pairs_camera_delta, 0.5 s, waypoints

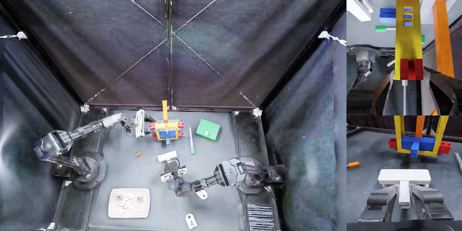R -24 273 1199, -29 -55 78, 95 -28 15, 18. L -98 61 1134, 77 25 59, -6 -89 45, 42. Camera 1236, 0 -45 -89

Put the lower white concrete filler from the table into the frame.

R: position x=+1 y=-64 z=-50 rotation rx=-6.1 ry=-26.9 rz=+26.5 grip=-18 | L: position x=+0 y=+0 z=+0 rotation rx=+0.0 ry=+0.0 rz=+0.1 grip=-41
